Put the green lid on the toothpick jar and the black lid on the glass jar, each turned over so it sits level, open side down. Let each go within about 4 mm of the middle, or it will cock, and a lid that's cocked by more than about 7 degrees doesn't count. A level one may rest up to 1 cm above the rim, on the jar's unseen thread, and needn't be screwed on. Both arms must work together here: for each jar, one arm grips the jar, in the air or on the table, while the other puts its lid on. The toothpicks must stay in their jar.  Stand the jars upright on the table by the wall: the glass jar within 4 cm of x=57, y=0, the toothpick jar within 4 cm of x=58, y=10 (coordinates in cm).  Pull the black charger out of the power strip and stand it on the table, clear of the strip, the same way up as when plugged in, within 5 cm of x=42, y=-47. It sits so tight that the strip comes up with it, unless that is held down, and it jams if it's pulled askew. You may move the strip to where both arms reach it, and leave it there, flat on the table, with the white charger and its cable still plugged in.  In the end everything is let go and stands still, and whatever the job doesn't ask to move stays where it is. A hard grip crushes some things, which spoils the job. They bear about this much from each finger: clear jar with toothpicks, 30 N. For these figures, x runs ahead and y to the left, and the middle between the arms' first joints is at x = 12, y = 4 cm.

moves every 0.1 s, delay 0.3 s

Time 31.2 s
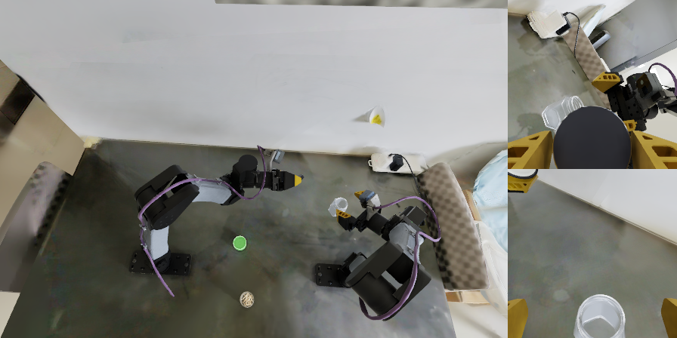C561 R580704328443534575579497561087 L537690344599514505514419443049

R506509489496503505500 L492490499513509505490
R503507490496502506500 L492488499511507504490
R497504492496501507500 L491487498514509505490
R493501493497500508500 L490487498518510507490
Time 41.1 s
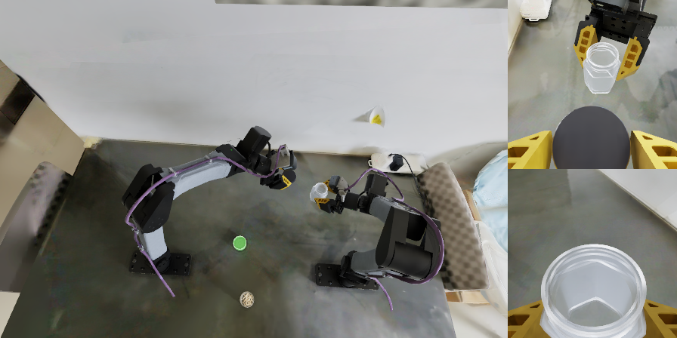C561 R554711343415537538540499592050 L530690345583556493493499400049

R476495500499484504490
R482495499498489505490
R485495496498490505490
R486496496497491505490
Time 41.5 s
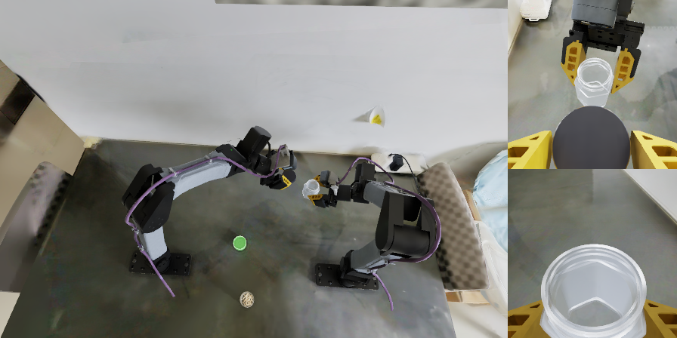C561 R548711345411538525525497597050 L530690345583556493493499400049

R486495498497491505490
R486495498497492505490
R487495497497492505490
R487496497497492505490
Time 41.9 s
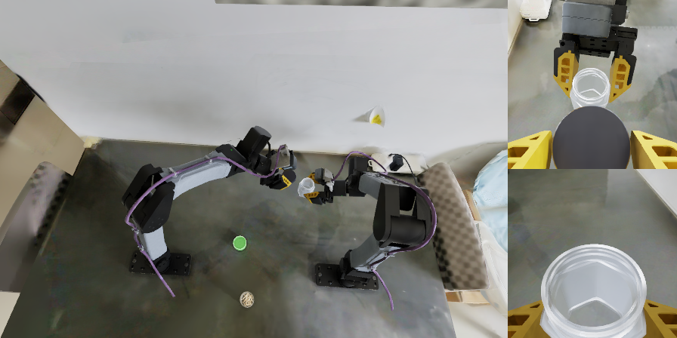C561 R545711346409538517517496599050 L530690345583556493493499400049

R487496497496492505490
R490496496496494505490
R493496495496497505490
R495496494496498505490
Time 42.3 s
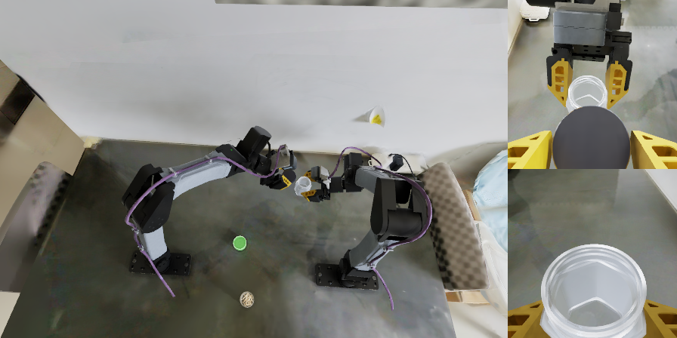C561 R542711347408538511510496599050 L530690345583556493493499400049

R495496494496499505490
R495496495496499505490
R495496495496499505490
R496497495496499504490
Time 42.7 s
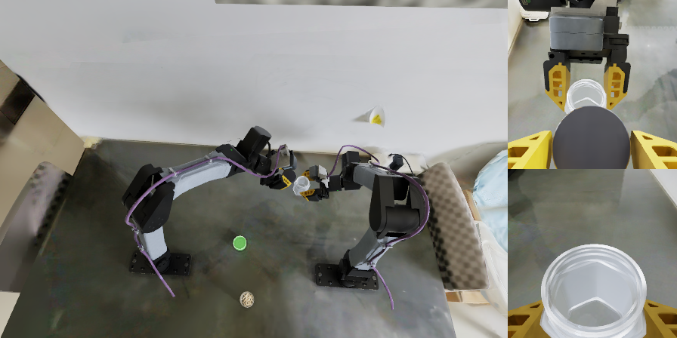C561 R541711347408538509508496600050 L530690345583556493493499400049

R497498496496499503490
R499499498
hold
hold
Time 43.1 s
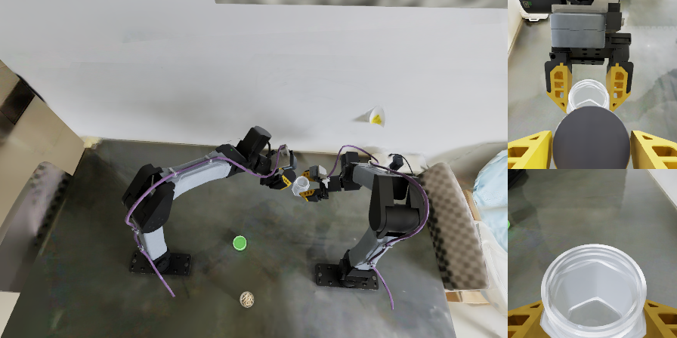C561 R540710346407535507507499600050 L530690345583556493493499400049

hold
hold
hold
hold
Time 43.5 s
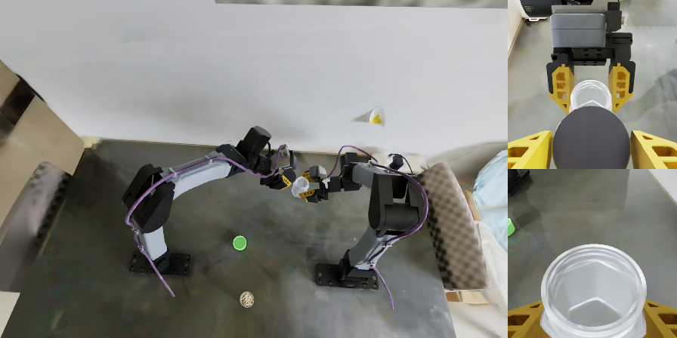C561 R540710346406534506507500600050 L530690345582556493493499400049

L508503500
L517505500
L523507502
L527502503
L523494504504498497490
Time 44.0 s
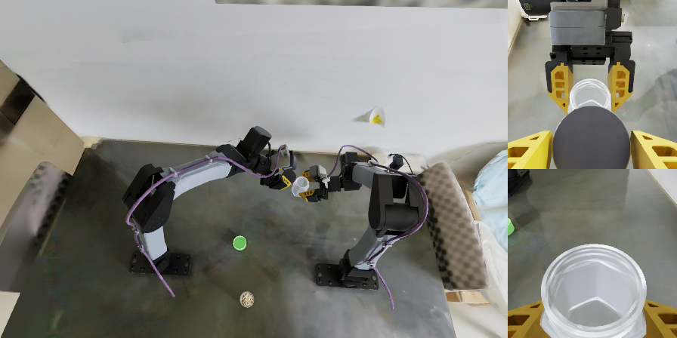C561 R540709346406534506507500600050 L530692345582557493493497400049

L520491507505497496490
L518491509505497496490
L518493510505497496490
L516493509505498496490
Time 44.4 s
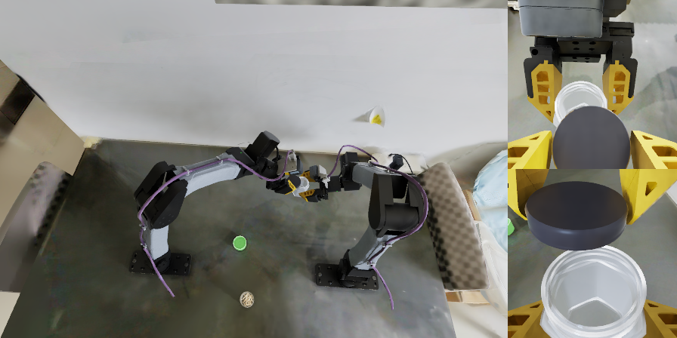C561 R540709346406534506507500600050 L535696343580559490492494401049

L515492508505498496490
L515491507505498496490
L516493507505498497490
L516495507505498497490
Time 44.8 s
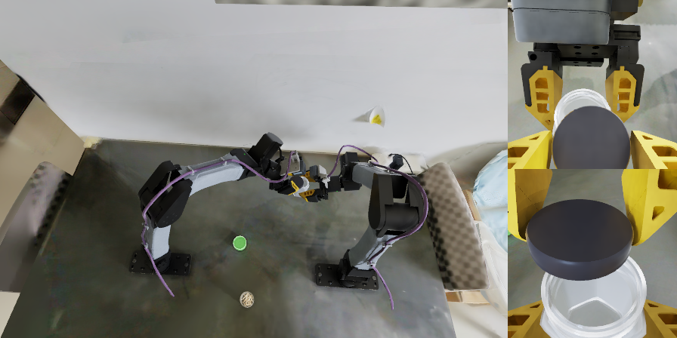C561 R540710346406534506507500600050 L538698344581558490492494400049

L514495507504498498490
L510494507504497498490
L508494506504497498490
L507494506503497498490
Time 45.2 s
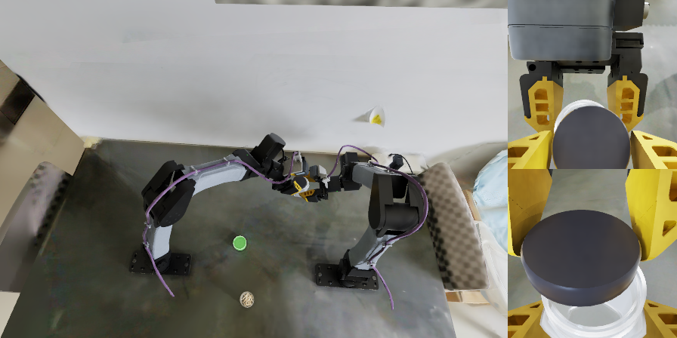C561 R540710346406534506507500600050 L541698344582557490491496400049

L507494505503498498490
L507493505504498498490
L506494505503498498490
L505493504503499498490
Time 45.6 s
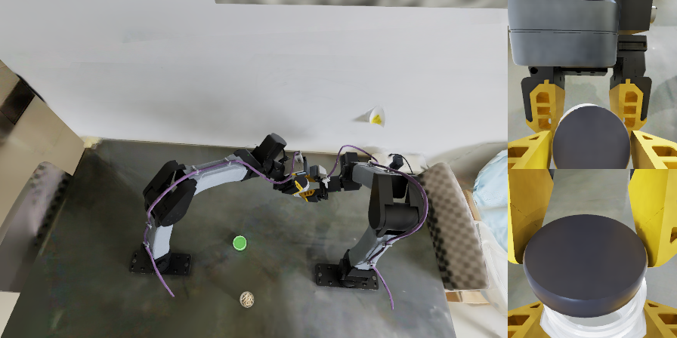C561 R540710346406534506507500600050 L541698344582557491492496400049

L504494504
L502496503
L501498501
hold
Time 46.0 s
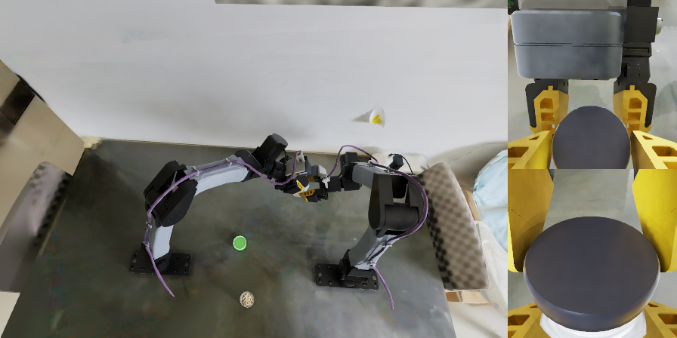C561 R540710346406534506507500600050 L543697345582556494494498400049

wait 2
L499501499
L500501498
L500501498
L500501498
L499504498
L499507498
L498510498
L497514498
L497515497
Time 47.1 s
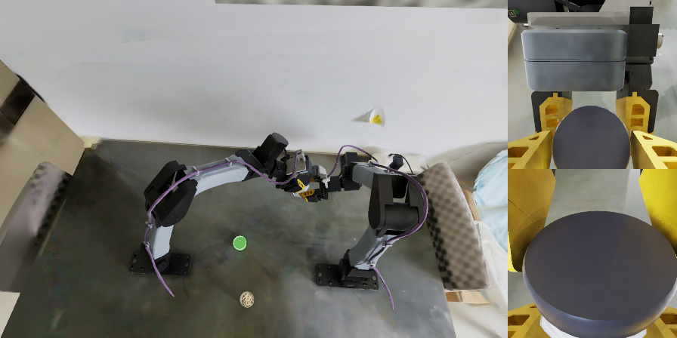C561 R540710346406534506507500600050 L543696346583555494494500400049

L496515496498500503490
L495514496498500503490
L495512495498500503490
L495512495498500503490
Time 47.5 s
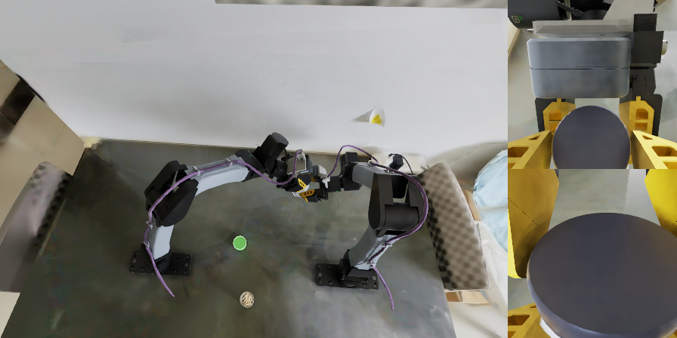C561 R540710346406534506507500600050 L544697346584554495494501400049

L495512495498500503490
L495510496
L497507498
L498503499
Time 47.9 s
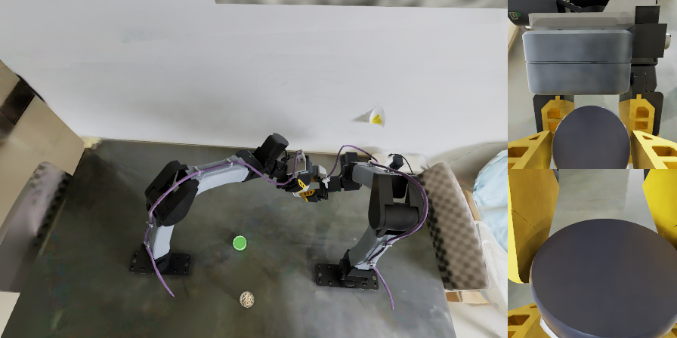C561 R540710346406534506507500600050 L543698346583555495494500400049

L499502499
L499502499
hold
hold
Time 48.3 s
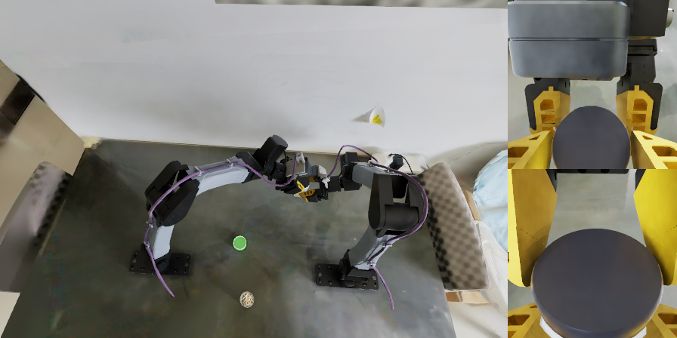C561 R540710346406535506507500600050 L543699345583556494494499400049

hold
L499501500500500500519
L499501500500500500519
L499500500500500500514
L500498501
L500497501
L500498501
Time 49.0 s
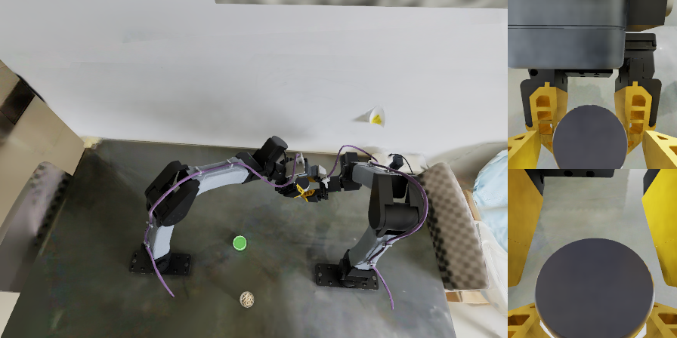C561 R540710346406535506507500600050 L542700345582557494494499400066

L500497501
L500497501
L491491501
L481485502
L472481499
L467473498501500500500
R493501510501507500490 L467470490501501502500
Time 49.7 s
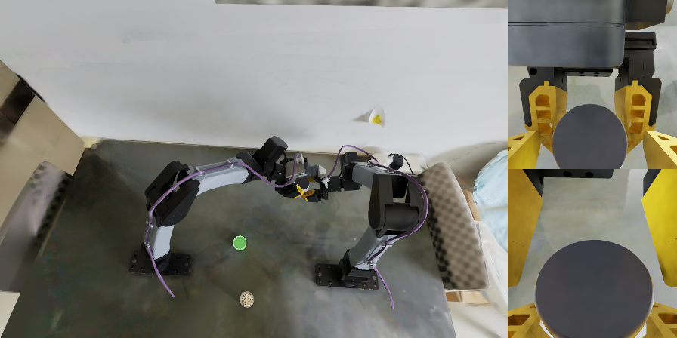C561 R540710346406535506507500600050 L542702345582557494494498400066

R487503519500513500490 L470475482501501504500
R481503526501518500490 L471488474499501509500
R480500536503522499490 L470500471498499513500
R481497545505525499490 L469505471499498516520
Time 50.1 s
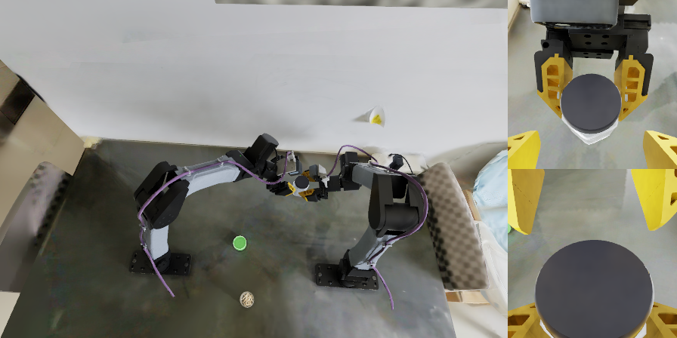C561 R539711347407535510511502599050 L533697345581559496496499400066

R483494549507527499490 L469506467499498517520
R483492550508528500490 L469504467500498517511
R484493550508529500490 L468503469500498517500
R485496549507529501490 L468504470499497518500
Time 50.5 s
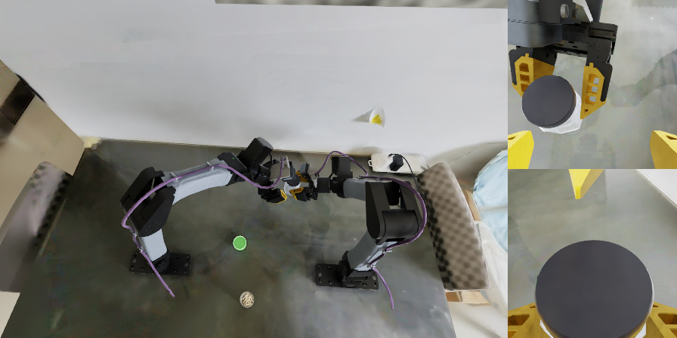C561 R532715353410537523528507596050 L525700338572569496498496400086

R487499547506530500490 L467506470499496518500
R489499546507531500490 L466507469498496518500
R489495547508531501490 L464508469498495519500
R489492550509532501490 L465506470498495518500
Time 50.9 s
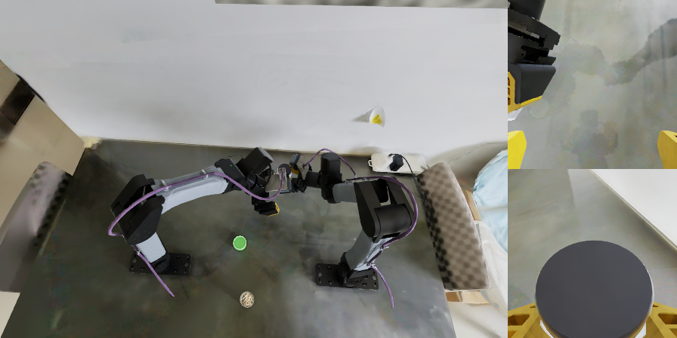C561 R525716364418539541547506588050 L518702330560580498500497400086

R489487554511532502490 L465506470499494518500
R489482556512532502490 L464506470498494519500
R491481555512533503490 L463506471498494519500
R494483550512531503490 L462506472498494519500
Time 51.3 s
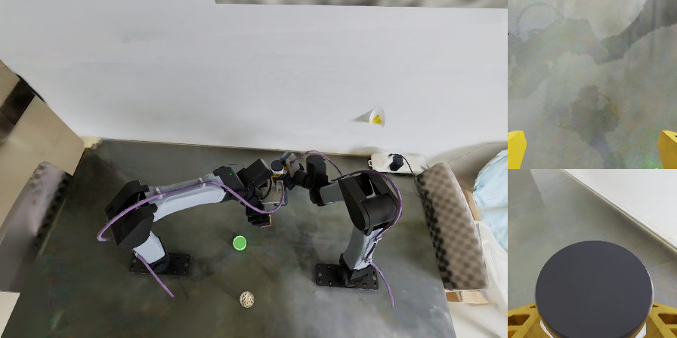C561 R520721372430544557565506576050 L510706321546589498502497400086

R496486545511529503490 L461506471499494519500
R500489536511524503490 L461505471499494519500
R503491529511519504490 L461505471499493519500
R506490522510515504490 L468502480499494514500
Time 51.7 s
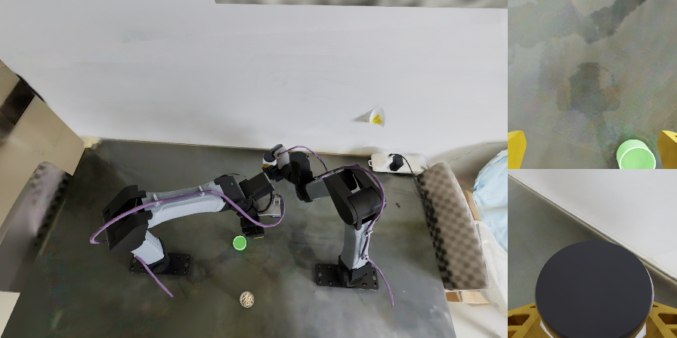C561 R514722382445544571580503561050 L503709313532595499506497400086

R507493517509512503490 L468501482500494514500
R507497514508510503490 L470500483500495513500
R506499512508508502490 L470499481500496513500
R505499511507508502490 L474498486500496510500
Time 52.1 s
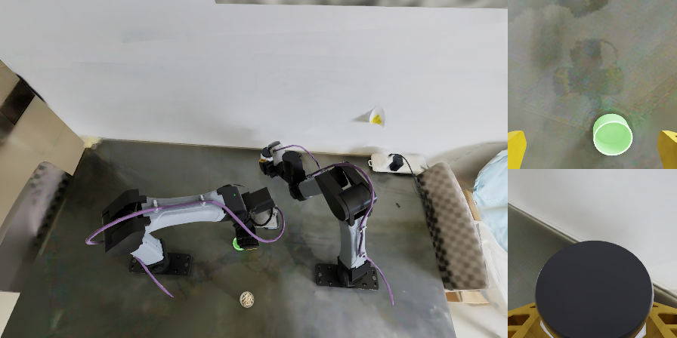C561 R514723387451542577585502553050 L497712307519598499509497400086

R506499509506508501490 L475497489500496510500
R506499508505507501490 L476496490500496509500
R506499507505507501490 L477496489500497509500
R506499507505507501490 L477497489500498509500
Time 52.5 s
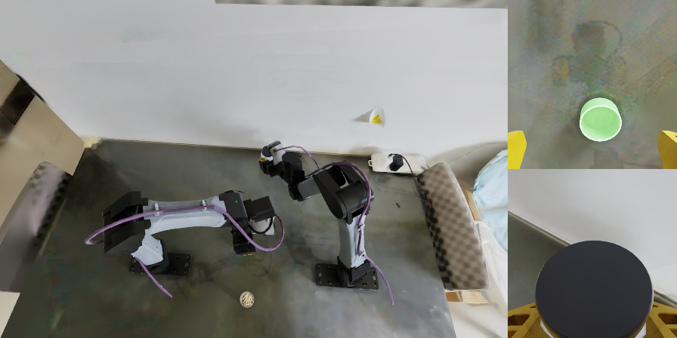C561 R514723388452539578585501552050 L493714303511599499512498401086

R506499507505507501490 L477497489500498509500
R506498506504507500490 L477497489500498509500
R506498505503505500490 L477498490500498509500
R505498503502504500490 L479497492500498508500
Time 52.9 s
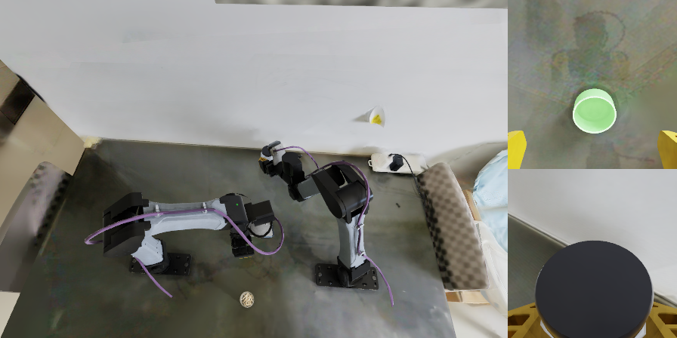C561 R514723388453537580586501551050 L491715301507600499513499401086

R504498502 L481496495500498507500
R502498501 L482495496500498506500
L483495496500499506500
L483495497500499505500
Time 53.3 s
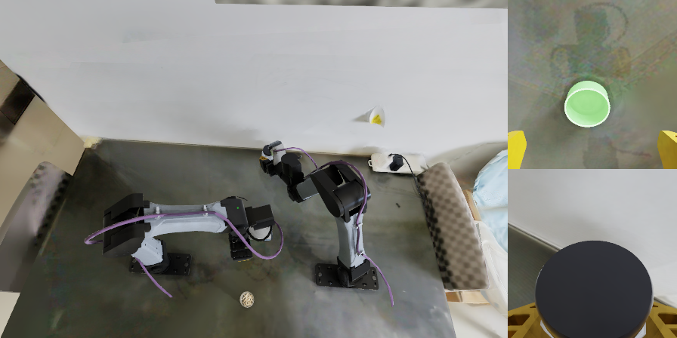C561 R515723390457536583589500546050 L490715299504600499514499401086

L483495497500499505500
L485495497500499505500
L489496498500500503500
L493498498
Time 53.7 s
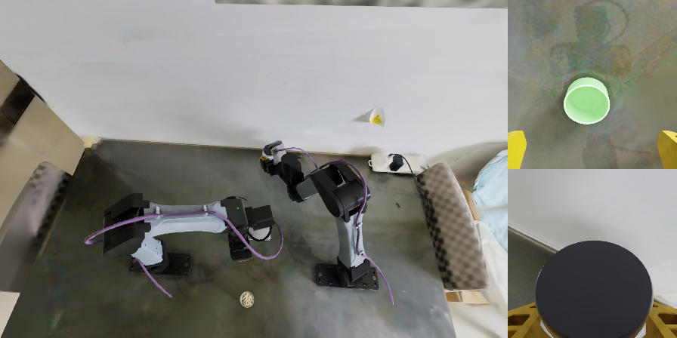C561 R515723390458536583589499546050 L488715299502600499515499401086

L497499499
hold
hold
hold
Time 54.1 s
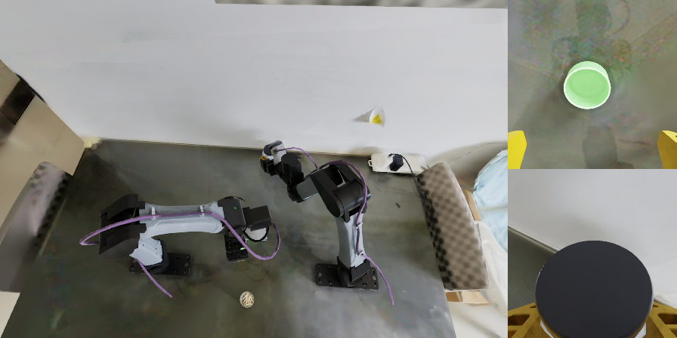C561 R515723390458536583589499546050 L485714298499600499515500401086

hold
R499499500500499500530 L503510502
R499499500500499500530 L506519504
R504495492500499500520 L508526505
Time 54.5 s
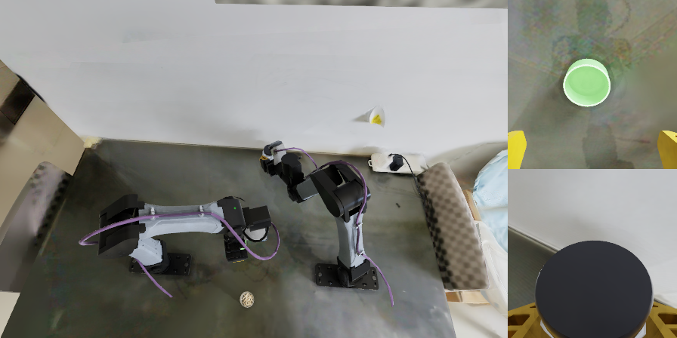C561 R515723390457536583589499546050 L485714298499600499515500401086

R508491484 L513530507
R507490485 L513525508
R506478488503499502500 L512523507
R504471491505500503500 L512520506
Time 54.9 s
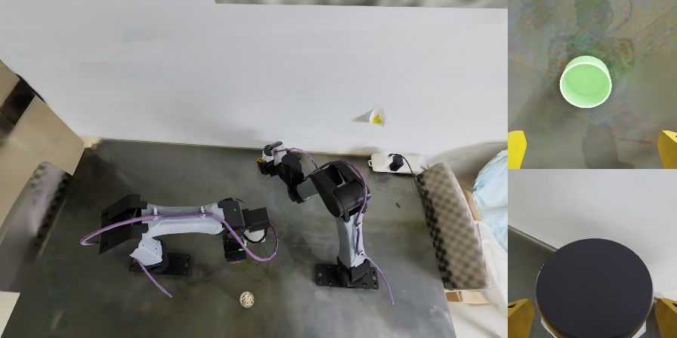C561 R517726387458539582589499546078 L484718298498600499515499401086

R505472489504500503500 L511520506
R503476493504499502500 L510517505
R502478495504499502500 L509516505
R502481495503500502500 L508515505
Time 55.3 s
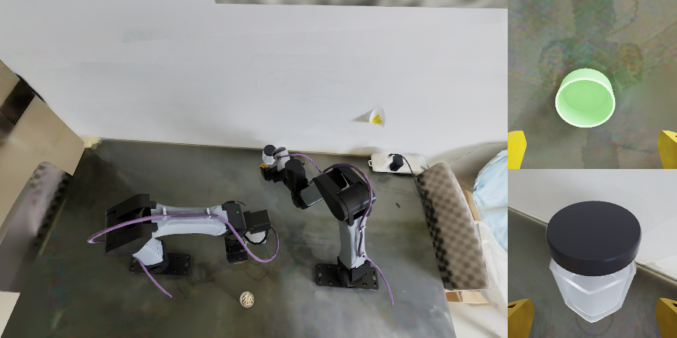C561 R520724382458539582589499546078 L485723298498600499515499401086

R502481494503499502500 L507516505
R503480495503500502500 L507515505
R503480495503500502500 L507515504
R502480494503499502500 L507515504
